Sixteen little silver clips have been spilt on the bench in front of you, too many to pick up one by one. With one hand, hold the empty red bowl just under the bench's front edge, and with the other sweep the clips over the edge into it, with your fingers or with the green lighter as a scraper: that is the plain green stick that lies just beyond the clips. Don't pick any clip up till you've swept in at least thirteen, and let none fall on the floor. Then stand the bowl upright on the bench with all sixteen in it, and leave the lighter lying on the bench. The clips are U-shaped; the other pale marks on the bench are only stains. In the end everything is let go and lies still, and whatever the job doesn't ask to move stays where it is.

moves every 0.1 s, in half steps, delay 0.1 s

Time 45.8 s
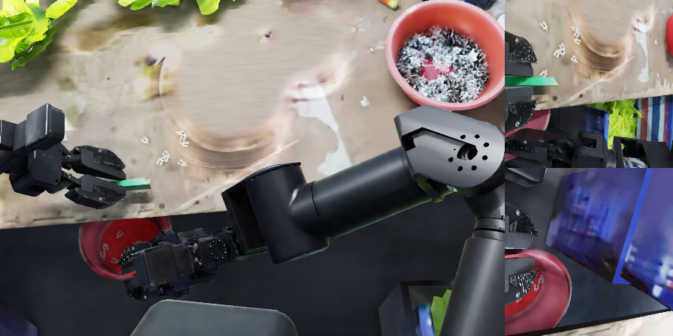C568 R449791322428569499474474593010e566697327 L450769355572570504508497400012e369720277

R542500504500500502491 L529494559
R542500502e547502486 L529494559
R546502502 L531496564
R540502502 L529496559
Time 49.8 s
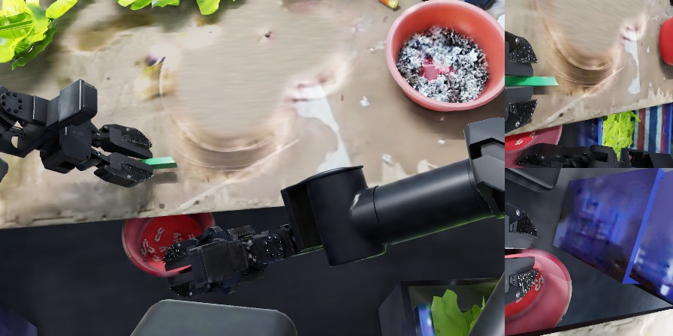C568 R464791323426568499475474593010e581696322 L457769364572570504508497400012e376725286

L473496567
L473496567
L475496565
L477496559
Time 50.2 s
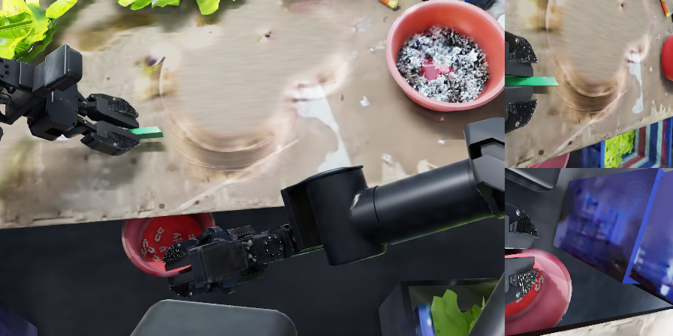C568 R464791323426568499475474593010e581696322 L452769377572570503508497400012e381725293

L480496551e534502534
L486496537e529502527
L493500530
L493506526
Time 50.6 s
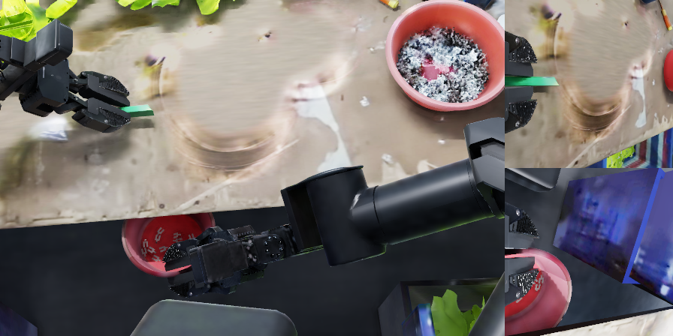C568 R464791323426568499475474593010e581696322 L448770385572570504508497400012e387726298

L493506522
L495504514
L498504508502502500500
L502508506
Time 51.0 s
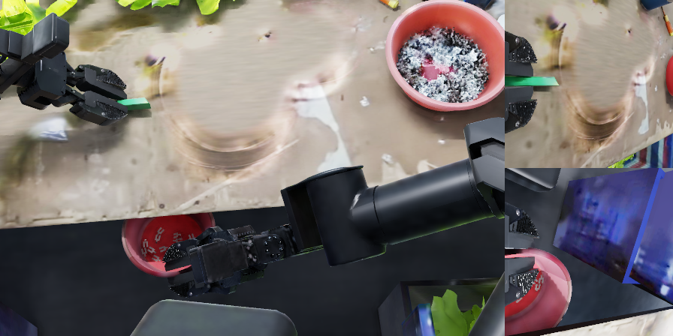C568 R464791323426568499475474593010e581696322 L447772388572570504508498400012e389726300

L502510504504500500500
L502510502
L500512502
L498506504
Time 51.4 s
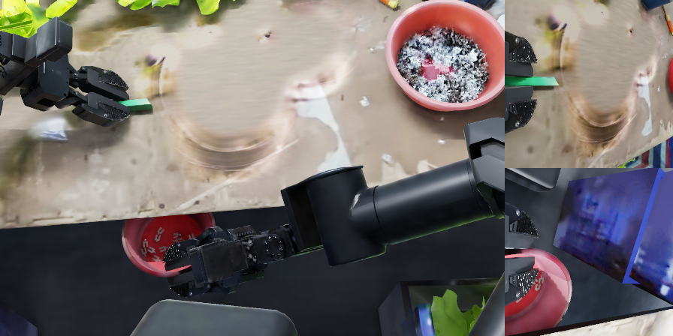C568 R464791323426568499475474593010e581696322 L447774388571570505508499400012e390727300

hold
hold
hold
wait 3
R505500470 L500498500500500500526
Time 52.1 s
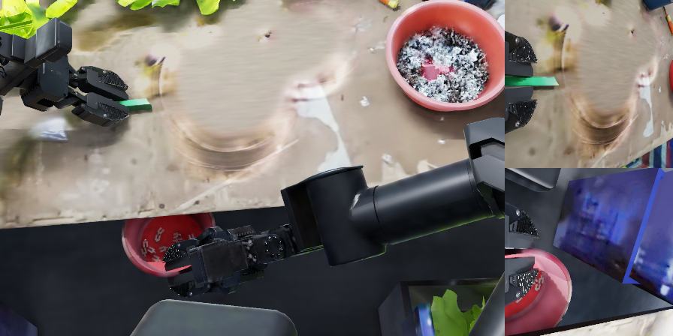C568 R464791323426568499475474593010e581696321 L447774388572570505508499400012e390727300

R511502442 L500500500500500500526
R516502423498500502491 L490482498500500500520
R516502423 L482466497500500500508
R513504439 L480464501
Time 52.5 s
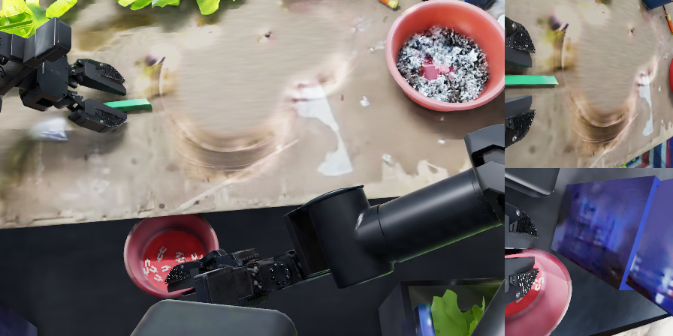C568 R466791311425567500476473593010e584695320 L446772388571570504507499400037e389726300

R518464459 L470448501
R525426477 L458430498
R522398491 L446418499
R520390499e559446443 L448422500
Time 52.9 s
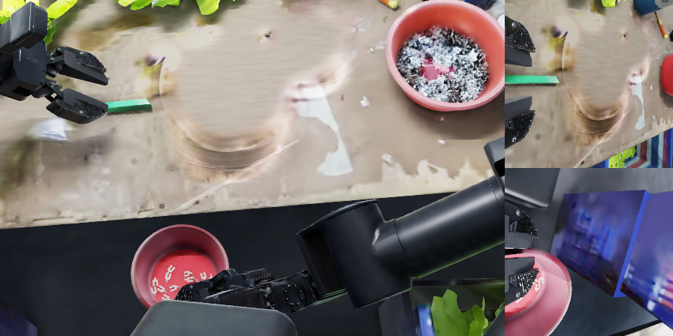C568 R471779305426567499476475594010e590690315 L439760387571570504507499400037e386721300

R517404517e553460446 L458444500
R513422529504500502491 L470462503
R512438535504504502491 L478472499
R510464551502506502491 L486482499
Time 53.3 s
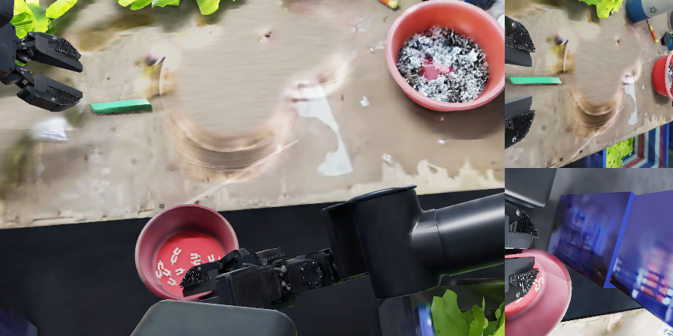C568 R474763309425567500477474594010e598683307 L433752387571570504507499400037e385717299

R507488566502506500491 L492492502
R506498580502508500491 L496496500
R504500550 L498496500
R504504548500506500491 L498496500
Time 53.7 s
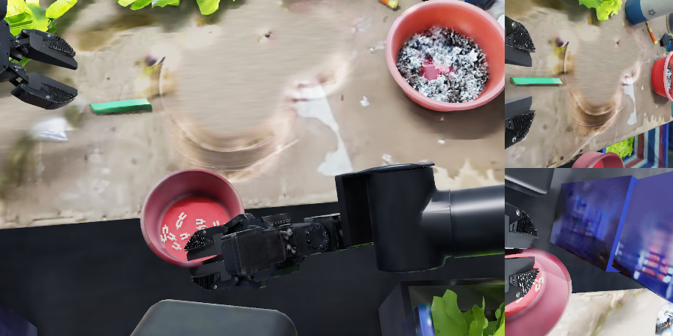C568 R475761321425566504480473594010e600682305 L432751387571570505507499400037e384716299

R505504560 L498496500e494486498
R506506576500508500491 Le492484498
R504506548500506500491 L494498500
R504506544498504500491 L494500500
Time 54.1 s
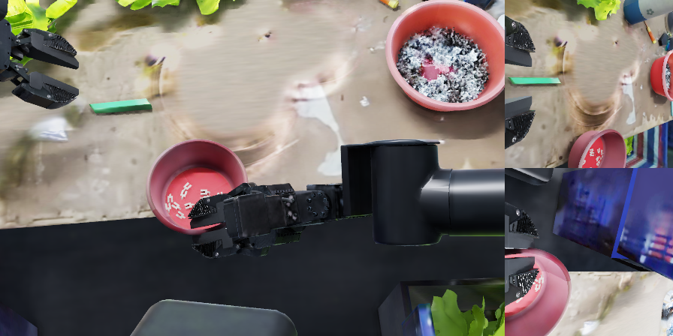C568 R476761333425566506484473595010e599683306 L432751387572570505507499400037e384715299

R505504558498506500491 L496498500
R507504570500508500491 L496498500
R504502548 L496498500
R502508536500504500491 L496498500
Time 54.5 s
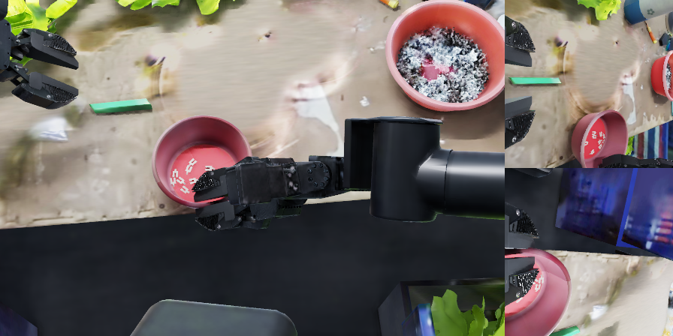C568 R477762343426566508487474596010e597684308 L432751387572570505507499400037e384714299

R502512532 L496498500
R503512530
R503510524500502500491
R501508514
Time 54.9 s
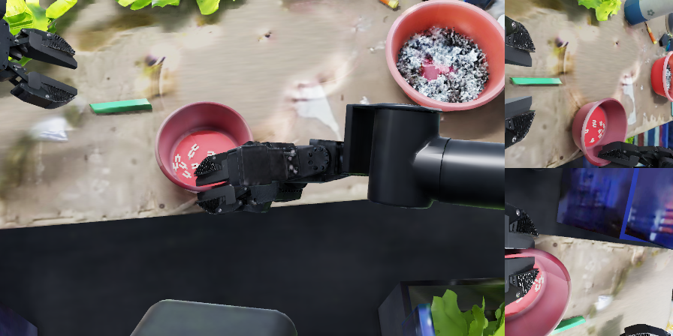C568 R477763349426566509488473596010e596685309 L432751387572570505507499400037e383714299

R502512506 Le494488498
R502516504 Le494486498
R502518502 L496502500
R502516502
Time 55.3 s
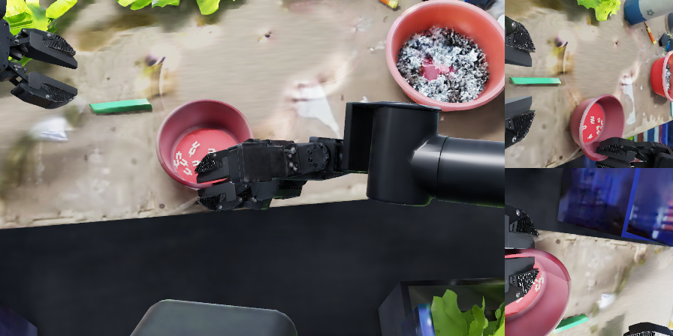C568 R477765350426566509488473596010e595686310 L432751387572570505507499400037e383713299

R502516502
R502516502
R500510502
R502508500
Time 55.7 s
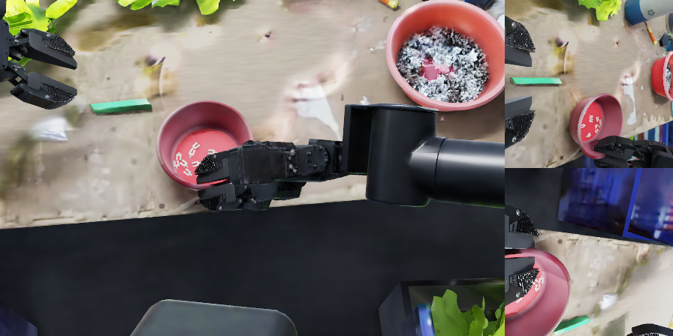C568 R477767350425566509488473596010e595686311 L432751387572570505507499400037e383713299

R504508500
R504508500
R504508500
R504508500
R504508500
R504506500
R504506500
R504508500500502498529
R504508500500502498529
R502504496498500500524
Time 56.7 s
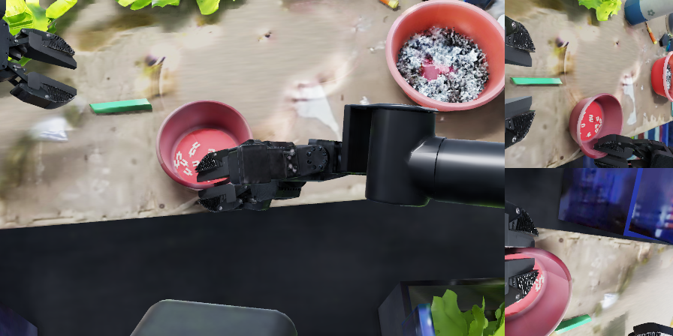C568 R477768351426566510489473596027e595686311 L432751387572570505507499400037e383713299

R498502496498500500510
hold
hold
hold
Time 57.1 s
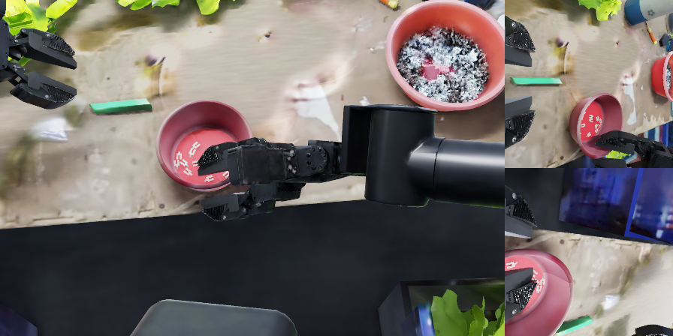C568 R477768350426567510489474596036e596686310 L432751387572570505507499400037e383713299

hold
R512478499
R522454497
R528436499
R530434497
R538430496
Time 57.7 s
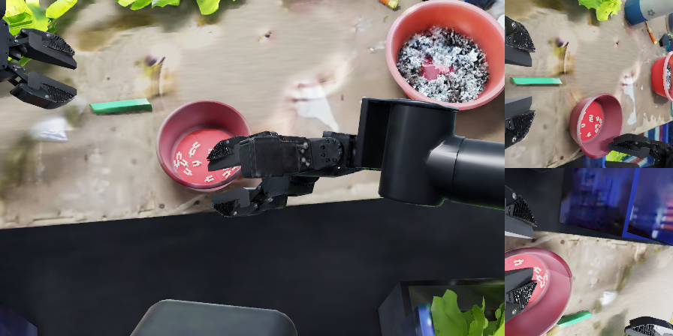C568 R483758350426567509489475596036e601684304 L432751387572570505507499400037e383713299

R546424494
R548426494
R546434496
R524462497
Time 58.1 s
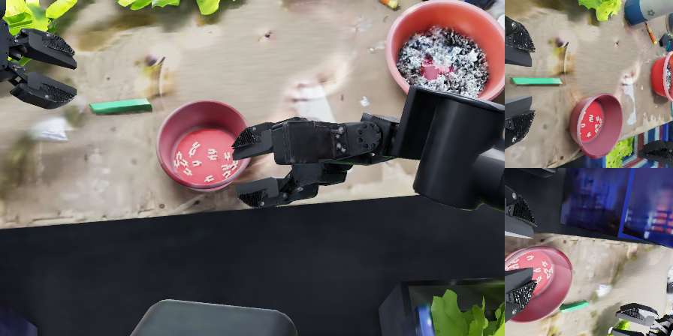C568 R493745348426567509489475596036e607682295 L432751387572570505507499400037e383713299

R506484500
R500496498
hold
hold
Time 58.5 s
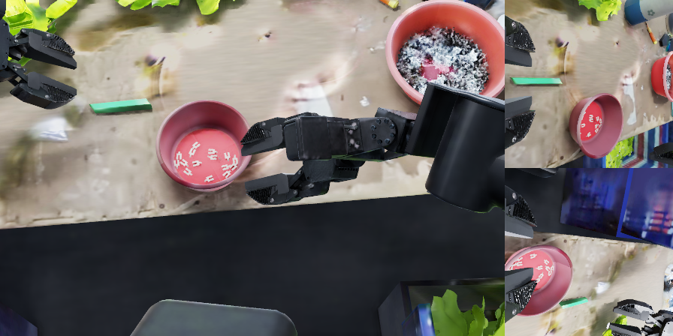C568 R494743348426567509489474596036e609683293 L432751387572570505507499400037e383713299

hold
hold
hold
hold
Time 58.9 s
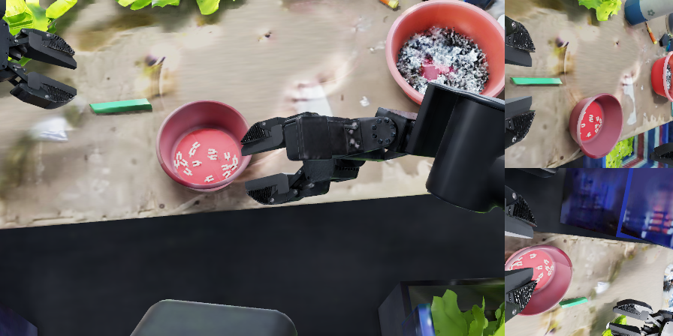C568 R494743348426567509489474596036e609683293 L432751387572570505507499400037e383713299

hold
hold
hold
hold
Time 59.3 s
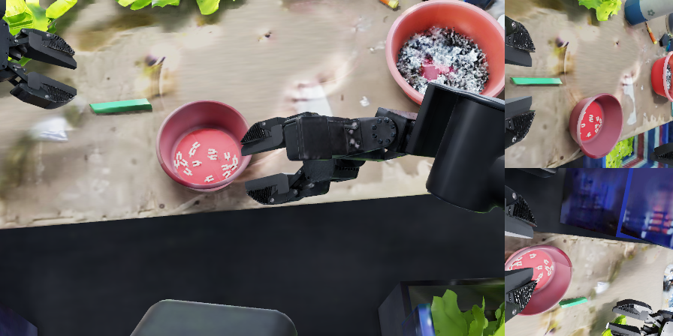C568 R494743348426567509489474596036e609683293 L432751387572570505507499400037e383713299

hold
hold
hold
hold
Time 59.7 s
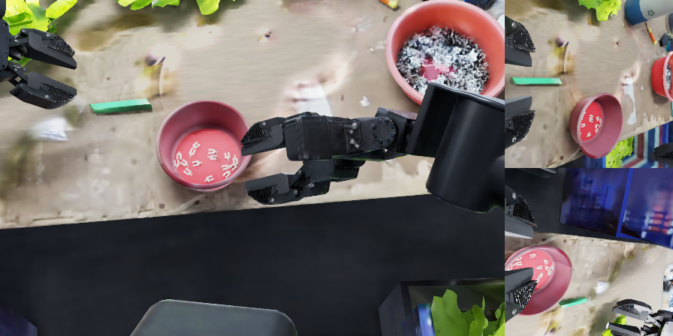C568 R494743348426567510489474596036e609683293 L432751387572570505507499400037e383713299

done
